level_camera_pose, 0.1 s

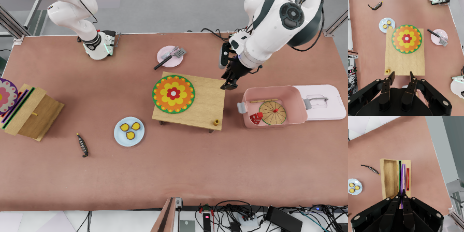R -860 647 364, 2 100 0, -92 2 38, 6. L 200 664 395, -24 97 5, 18 0 98, 50. Camera 1046, -2 94 34, 100 2 0
R285662341502600500408502538006 L550666349476597505518500598050

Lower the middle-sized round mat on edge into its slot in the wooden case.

R285665341502600500408502538000
